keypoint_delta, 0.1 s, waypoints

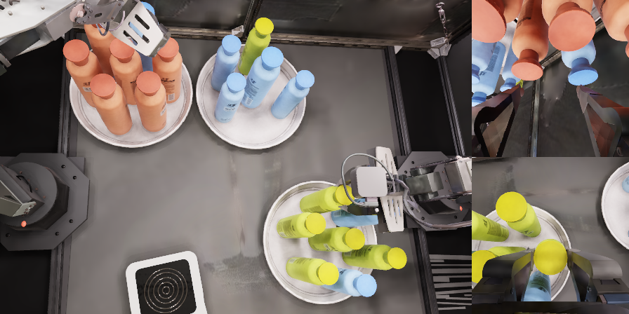R 326 659 95, -49 87 -3, -7 0 100, 38. L -56 587 381, 38 83 42, -73 -1 68, 65. Camera 846, 17 96 24, 99 -17 0

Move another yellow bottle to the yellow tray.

R500506500501503538507503463 L500500499497500504504500497
